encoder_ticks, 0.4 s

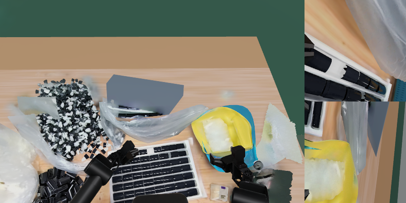R joints 22 -12 -28 -151 -1 69 41, 361 -329 253, 79 22 -57, 27 -96 -1, 107. L joints -6 34 -30 -105 9 38 -28, 419 94 51, 41 -60 -69, -82 -57 0, 6. Camera 70 32 1251, 50 -3 -87, -2 -100 2
2300,1913,1732,324,2035,2838,2516,107,1983,2430,1704,848,2152,2485,1724,6

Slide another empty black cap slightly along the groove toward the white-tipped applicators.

2300,1913,1732,324,2035,2838,2516,107,1986,2438,1710,838,2155,2502,1721,6
